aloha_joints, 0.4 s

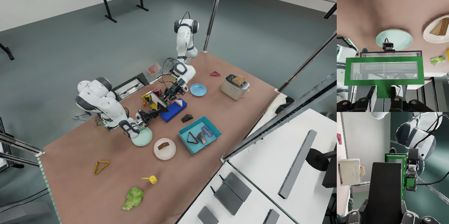R joints -12 22 25 -158 113 82 92, 337 -171 236, 23 93 30, 0 -31 95, 45. L joints -79 10 25 -119 -98 143 -66, 332 -105 313, -6 -87 -49, 100 -6 -3, 22. Camera 871 -572 1204, -40 38 -83, 68 73 0
[-1.380, 0.166, 0.432, -2.070, -1.705, 2.503, -1.149, 0.26, -0.218, 0.386, 0.437, -2.752, 1.977, 1.430, 1.603, 0.53]

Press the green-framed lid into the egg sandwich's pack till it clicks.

[-1.374, 0.175, 0.429, -2.065, -1.722, 2.500, -1.126, 0.01, -0.215, 0.403, 0.435, -2.742, 1.974, 1.428, 1.597, 0.06]
